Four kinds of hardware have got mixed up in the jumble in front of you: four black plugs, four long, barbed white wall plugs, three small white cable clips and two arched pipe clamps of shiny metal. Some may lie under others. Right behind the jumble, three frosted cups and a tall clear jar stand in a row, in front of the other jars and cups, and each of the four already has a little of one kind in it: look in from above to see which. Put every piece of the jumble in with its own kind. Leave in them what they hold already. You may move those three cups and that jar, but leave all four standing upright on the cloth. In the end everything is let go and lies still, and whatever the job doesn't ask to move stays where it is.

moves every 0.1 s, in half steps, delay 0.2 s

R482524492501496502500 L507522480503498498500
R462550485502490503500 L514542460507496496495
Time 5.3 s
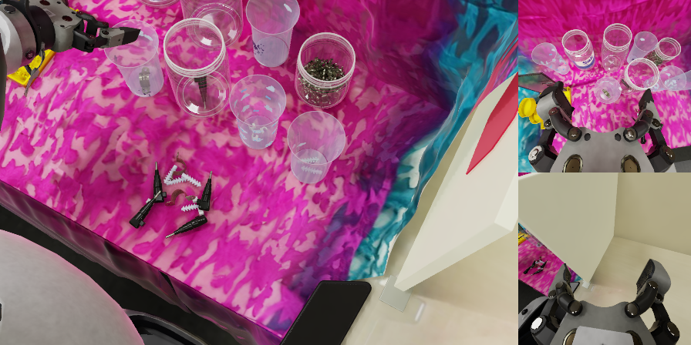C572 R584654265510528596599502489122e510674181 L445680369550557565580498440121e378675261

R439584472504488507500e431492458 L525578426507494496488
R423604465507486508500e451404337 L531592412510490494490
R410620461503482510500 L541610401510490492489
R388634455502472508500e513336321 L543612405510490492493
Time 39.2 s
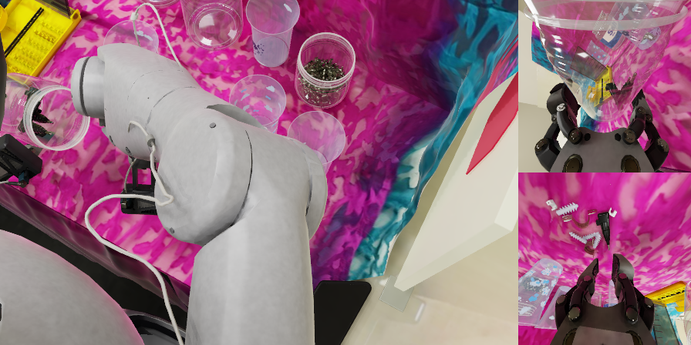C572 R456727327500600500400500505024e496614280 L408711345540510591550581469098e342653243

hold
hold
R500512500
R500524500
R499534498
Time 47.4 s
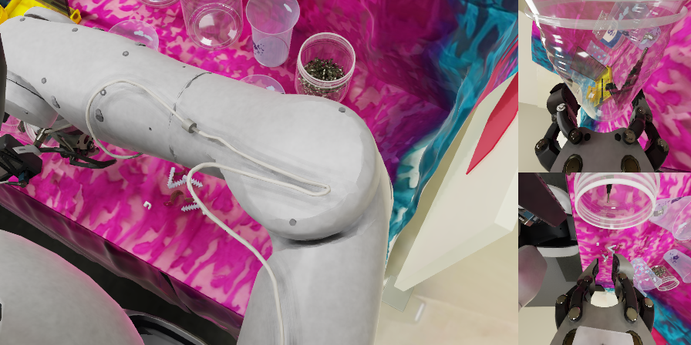C572 R447693319496600509539494592023e515606277 L408711345540510591550581469098e342653242

R612536433495500498500 Le508502489
R614536434495502498500 L530498497487504489490e507502492
R614534434495502498500 L558496493476506477490
R613534432494502497505 L602488487464512460490
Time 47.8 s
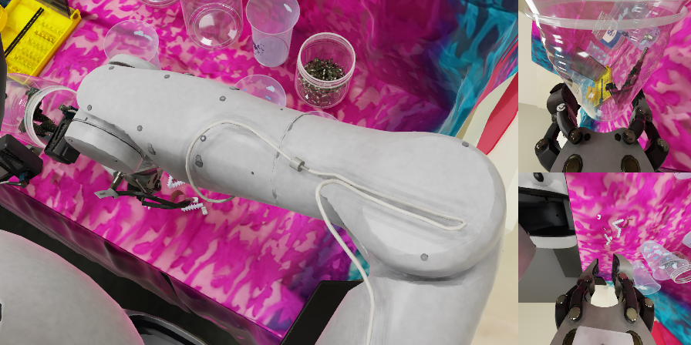C572 R472701305497600505540496592023e537607266 L412712344542514590553576463098e343654242

R613534432495502496505e584520421 L630488483457514451490
R612534433496502497500e583524410 L643488494460502449490
R609536428494504501500 L642496504461492451490
R589530441494504501500 L646504512462482452490
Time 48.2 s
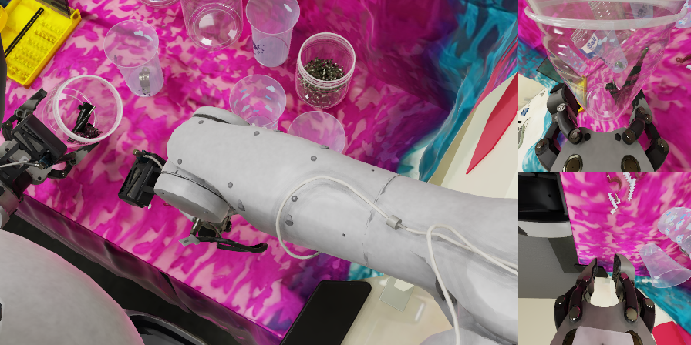C572 R494708292500600503539498592028e552608253 L437712342551525582572540443098e353660243

R570522454 L642510521464472456490
R537510477 L632516539478474460490
R515502489e509510483 L613520556490478466490
Re503510494 L577530572504484479490
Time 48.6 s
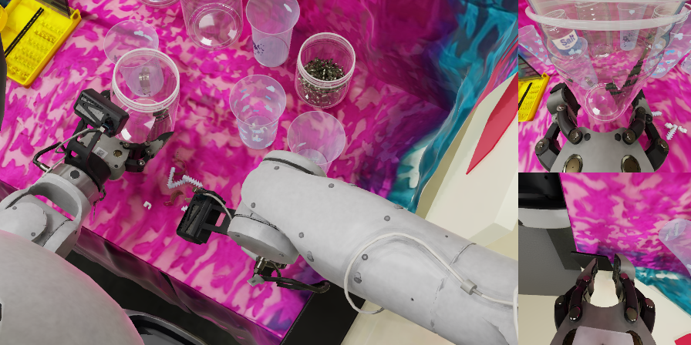C572 R506712284500600500540500592028e559610242 L463715347545528585588505452098e375671246

L554530580516488484490
L528530571513490490490
L524526551509494495490
L516518532505498497490
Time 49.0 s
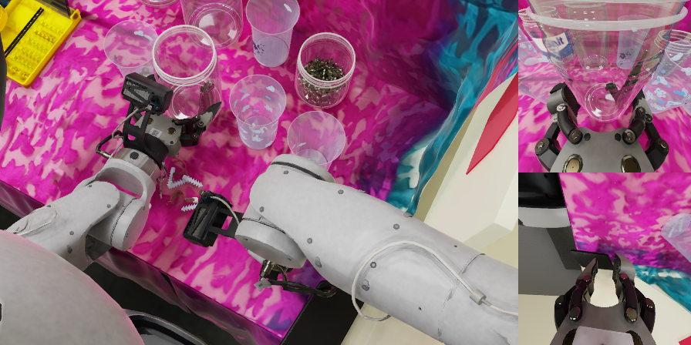C572 R506712284500600500540500591028e560610241 L472721360540518590591499459098e391675254

L510516517
L505506509
L504500503
Le494502510
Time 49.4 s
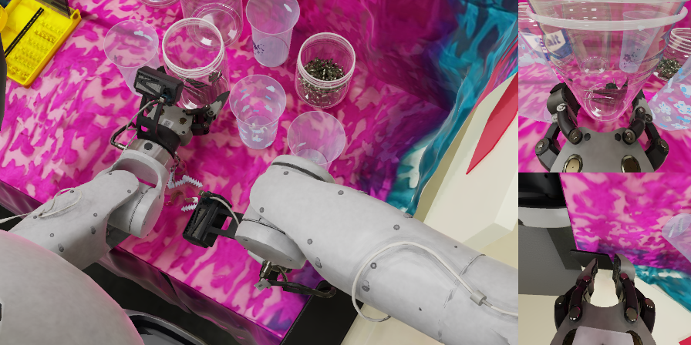C572 R506712284500600500540500591028e560610241 L474724364539515591592500460098e397676260

Le494502510
hold
hold
hold
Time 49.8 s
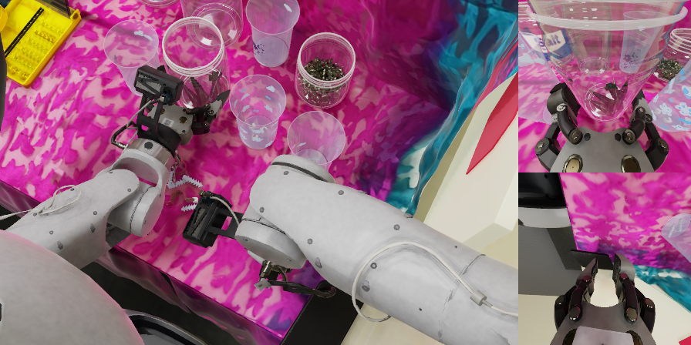C572 R506712284499600500540500591028e560610241 L474724364539515591592499460098e396676261

hold
hold
L500500500500500500514
L500500500500500500509
L500500500500500500507
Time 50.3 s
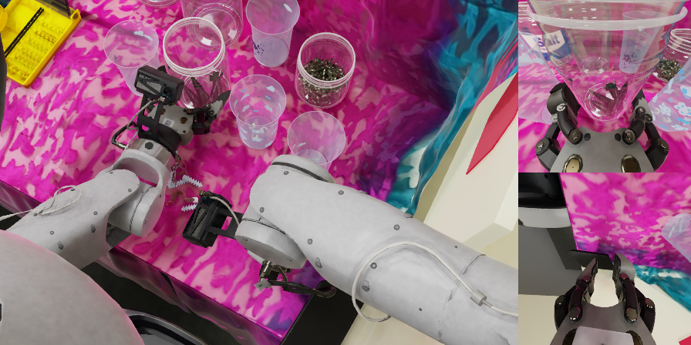C572 R506712284500600500540500591028e560610241 L474724364540515591592499460098e396676261

hold
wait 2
L500500500500500500508
L500500500500500500508
L500500500500500500505
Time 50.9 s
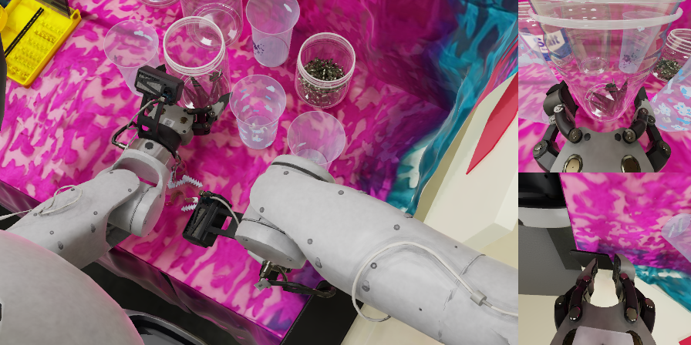C572 R506712284500600500540500591028e560610241 L474724364540515591592499460111e396676261

hold
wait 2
L494498485
L487496468
L475492438493500504500
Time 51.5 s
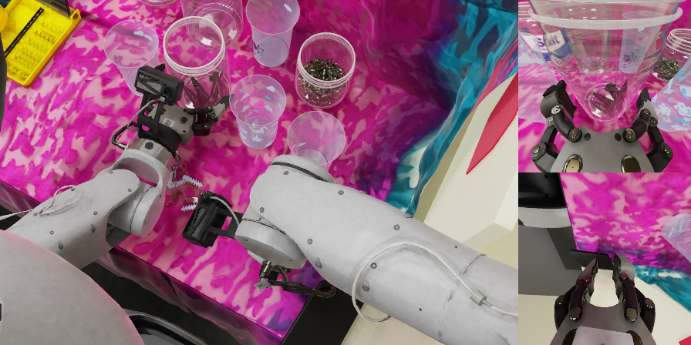C572 R506712284500600500540500591028e560610241 L474723363539514591592499460113e394676258

L464488419488500507500
L432482435484508509493
L401484459481514511493
L378486504489520509484
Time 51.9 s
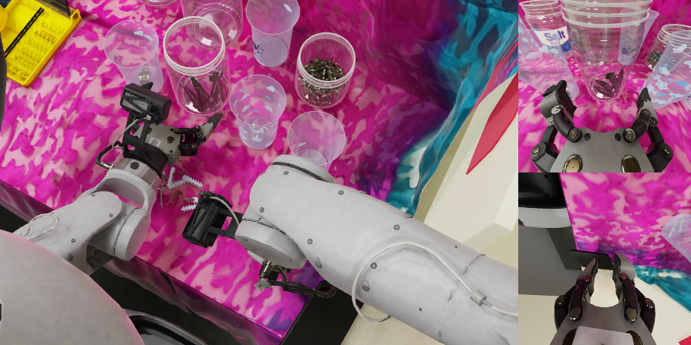C572 R506712284500600500540500591028e560610241 L467721351541524588591499458112e383674251

L375494531495524503487
L390496545500520504486
L417496537500516504492
L459496521499508503495
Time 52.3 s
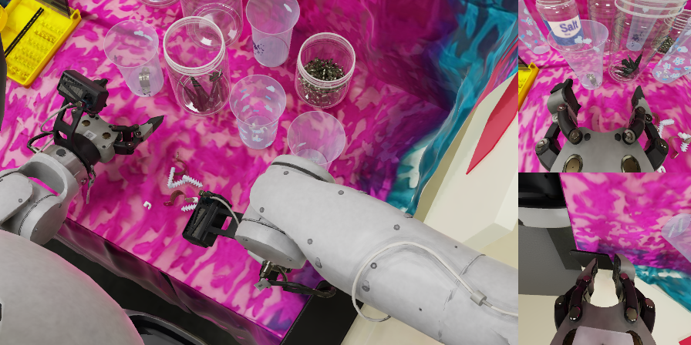C572 R506712284500600500540500591028e560610241 L444720354553531579583499444093e363669250

L483498510
L499500498
hold
hold
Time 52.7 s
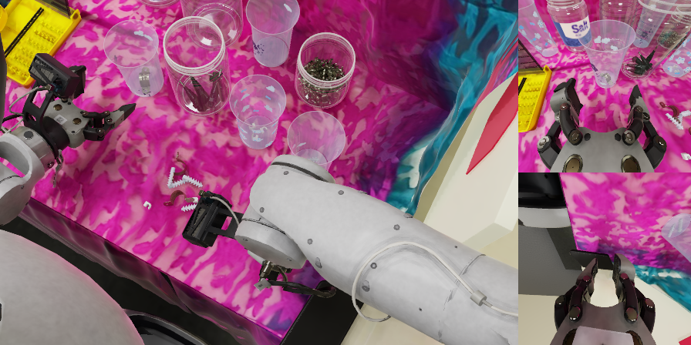C572 R506712284500600500540500591028e560610241 L439719357556531577581500441089e357667252

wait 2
L517508518508500493500
L532518537517500489500
L543524549513500490500
L546522554507502496500
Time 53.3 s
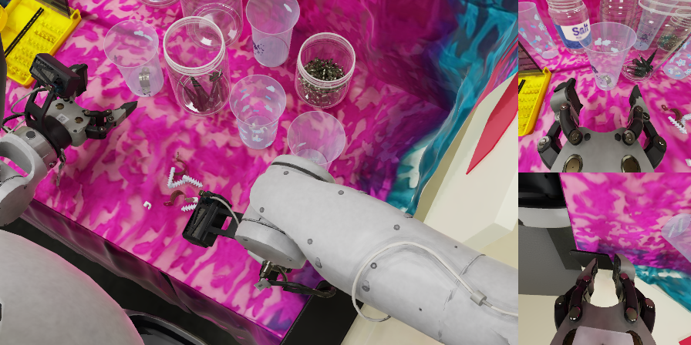C572 R506712284500600500540500591028e560610241 L441721360557524579581500442089e360669255

L538512543
L525506529
L514504513500500500460
L507500505500500500460
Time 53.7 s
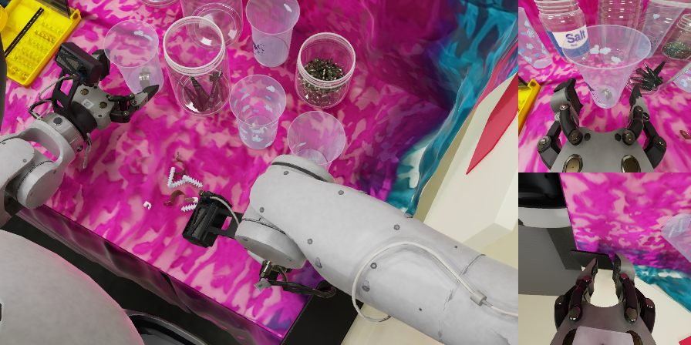C572 R506712284500600500540500591028e560610241 L448724369558521579581500441089e368673263

L504500500500500500460
L503502498500500500460
L503502498500500500460
L502502499500500500460
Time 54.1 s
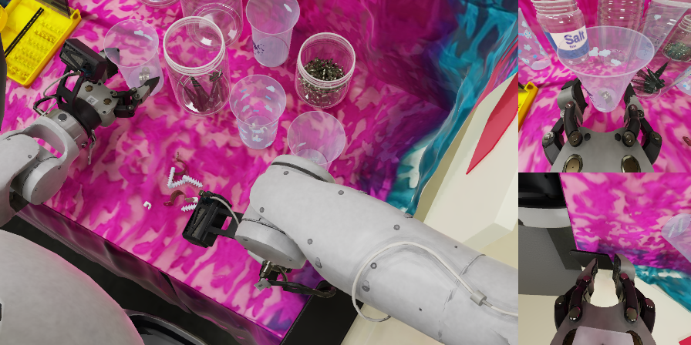C572 R506712284500600500540500591028e560610241 L448724369558520579581500441070e369673264

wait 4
L493490488498500501490
L486478478
L458454445496508509490
L433438421491514517490
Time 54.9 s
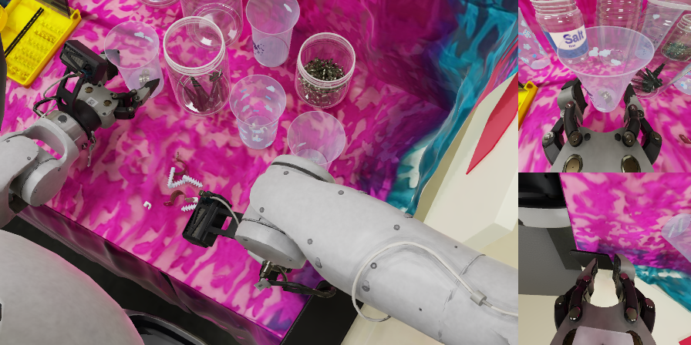C572 R506712284500600500540500591028e560610241 L448722367558522579581500441070e364671260

R475504516499488498500 L413440406511512528490
R450510533499476498500 L409450402533510539490
R417514556500460500500 L407472403541506546490
R397518569500450500500 L408478409546500550490
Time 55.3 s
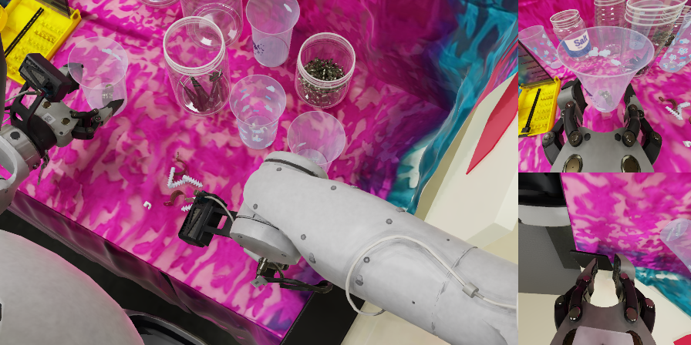C572 R502712287500600500533500594028e556612247 L432711350558527577574521436070e348660249

R386520575501448502500e414546589 L418492427544490551490
R383524574501448502500e408554577 L430500440542484550490
R387538568501450502495 L448506456534484541490
R387550565500450500495 L461508467524488530490
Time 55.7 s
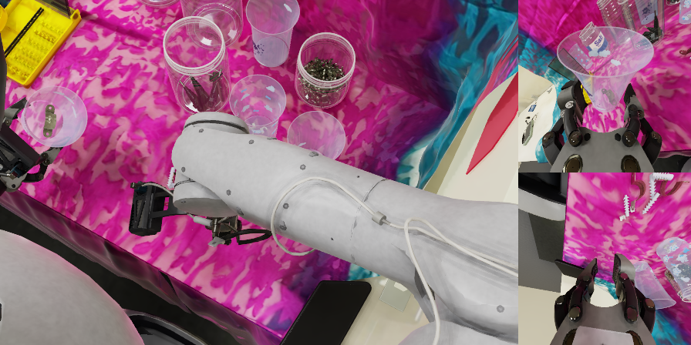C572 R482716301500600500496500600028e541618263 L415707336544517588560567457070e341649237

R414552548500460500500 L480504484511494517490
R438552532500470500500e426542523 L494504494e514500483
R471532514499484498500 Le511502487
R488512502 L497498504
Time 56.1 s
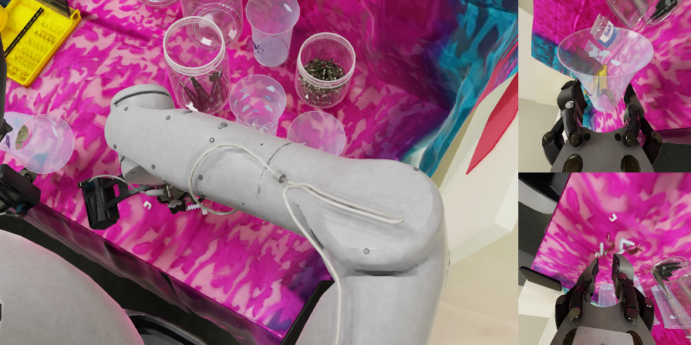C572 R465726312500600501466500594024e525625272 L410709331538514592552579467070e343647232

R496502500 L497498504
L499496503
L498498501
hold
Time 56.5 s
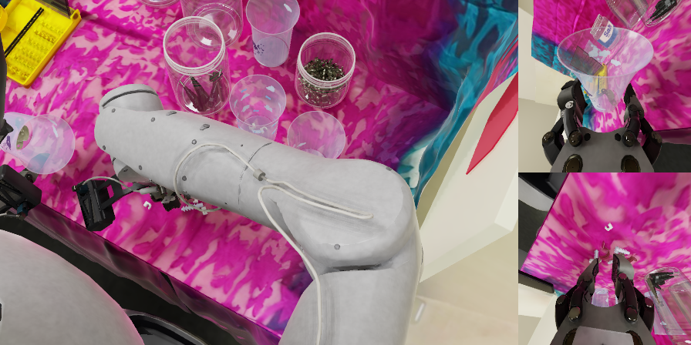C572 R463727312501600500465500594024e521628273 L410708331537513592552579467070e344648230

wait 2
R499504498498480501500
R497506495498460501500
R497510495500448500493
R494512494501442502493e487480510
R495524491500458500495e480478513
R505530497501472497500
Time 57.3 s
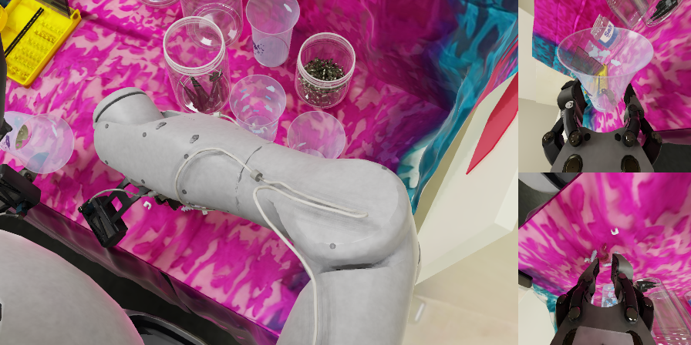C572 R462730311499600499432499573017e519627274 L410708331537513592552579467070e344648230

R503528501501488497500
R501526502
R498518501e475480512
R500510500e476468514
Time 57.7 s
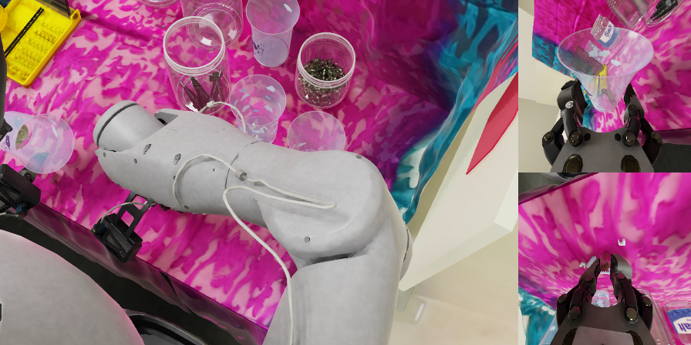C572 R462736311499600499426500567017e515625275 L410708331537513592552579467070e344648230

R508500507503496496483
R503498505502498499483
R502498503500500500489
R501498502500500500489
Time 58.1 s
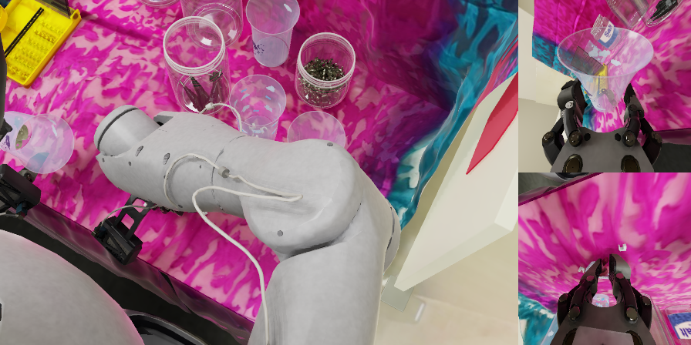C572 R462737311500600500425500566012e513624276 L410708331537513592552579467070e344648230

R502498503502500499489
R501482502
R499468498
R499448503
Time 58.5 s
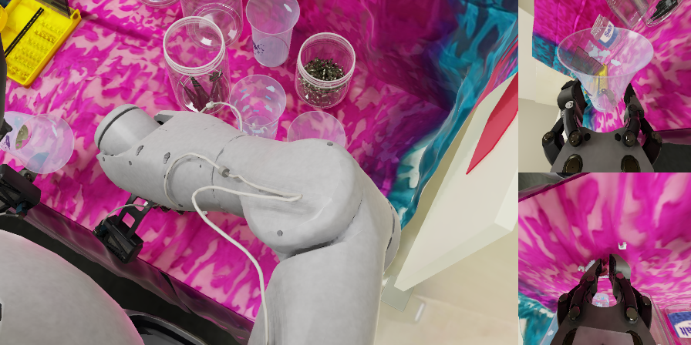C572 R462736311500600500425500566012e513621277 L410708331537513592552579467070e344648230

R502436503e504434507
R500456504e497448506
R506484506
hold
